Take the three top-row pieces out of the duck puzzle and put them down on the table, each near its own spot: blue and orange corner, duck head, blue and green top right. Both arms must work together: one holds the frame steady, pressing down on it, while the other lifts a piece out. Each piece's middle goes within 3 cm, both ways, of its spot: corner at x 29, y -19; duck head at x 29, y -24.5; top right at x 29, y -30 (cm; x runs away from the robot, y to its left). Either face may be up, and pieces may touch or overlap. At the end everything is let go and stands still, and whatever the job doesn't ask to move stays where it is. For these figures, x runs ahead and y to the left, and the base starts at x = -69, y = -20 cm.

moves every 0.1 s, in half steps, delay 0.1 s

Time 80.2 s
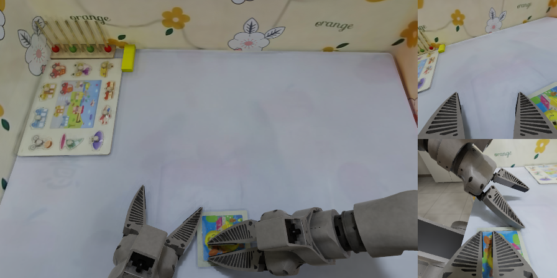C565 R499642254424564495496504600019e599567183 L480643279516559579593517468119e414602150 E500530

R499502508525500503500 L497512494
R501504504514500500500 L497512494
R500506500 L497512494
R503508504 L497512494
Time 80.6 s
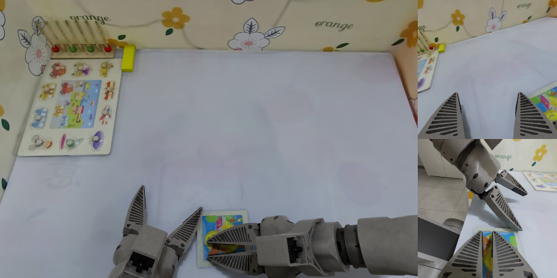C565 R499643254423564502496492600019e601566178 L480643279516559579593517468119e414602150 E500530

R505512503 L497512494
R503510504 L497512492
R505510503 L497512494
R504508501 L497512494
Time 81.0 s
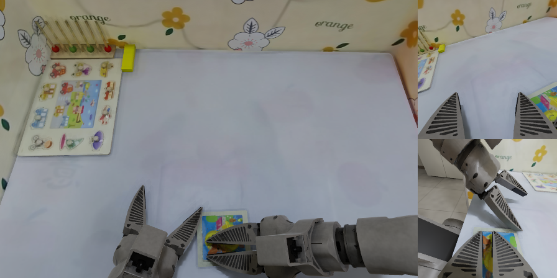C565 R499643255422563502496491600019e601567178 L480643279516559579593517468119e414602150 E500530

R506508501 L497512494
R506508501 L497512494
R504508501 L497512492
R504508501 L497512494
R504508501 L497512494
R506508501 L497512494
R506510501 L497512494
R504508501 L497512494
R504508501 L497512494
R506508501 L497512494
R506508501 L497512494
R506508497 L497512494
R505508495 L497512494
R505508491 L497512492
R505506489 L497512494
R507508489 L497512494
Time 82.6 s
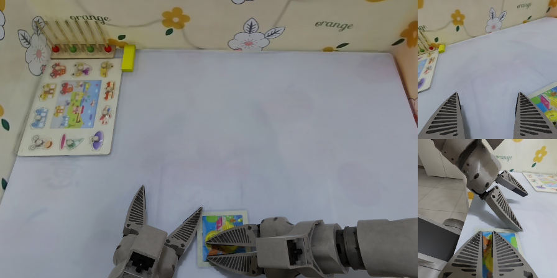C565 R499643254422563502496491599019e601566177 L480643279516559579593517468119e414602150 E500530

R507508491 L497512494
R505508495 L497512494
R504508497 L497512494
R504508497 L497512494
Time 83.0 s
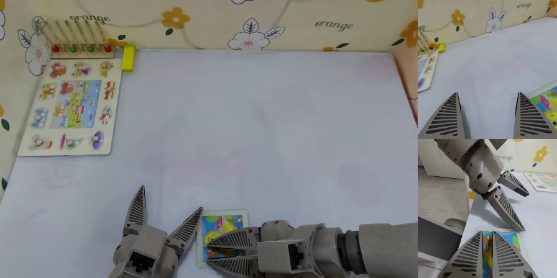C565 R499643253423563503496491599019e601566176 L480643279516559579593517468119e414602150 E500530

R504508497 L497512494
R504508497 L497512494
R504506497 L497512494
R504506497 L497512494
R504506497 L497512494
R504506499 L497512494
R504506499 L497512494
R504506497 L497512494
R504506497 L497512494
R504506497 L497512494
R502504498 L497512494
R501502496 L497512494
R501500496 L497512494
R502498498 L497512494
R502494500 L497512494
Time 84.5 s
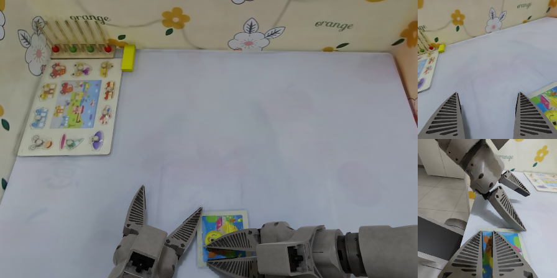C565 R499643252423564503496491599019e602566176 L480643279516559579593517468119e414602150 E500530

R502490500 L497512494
R502494502494500499500 L497512494
R503494506488500500500 L497512494
R501494510486500500500 L497512494
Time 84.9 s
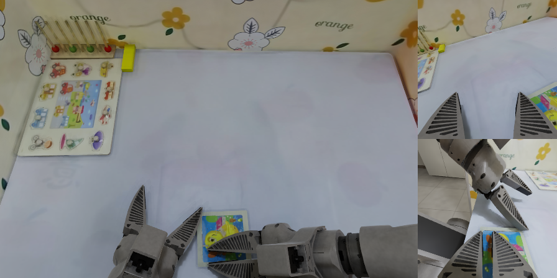C565 R500643251424565500495494600019e602566177 L480643279516559579593517468119e414602150 E500530

R499494510486500500500 L497512494
R499494508484500500500 L497512494
R499494506484502500500 L497512494
R499494506492502501500 L497512494
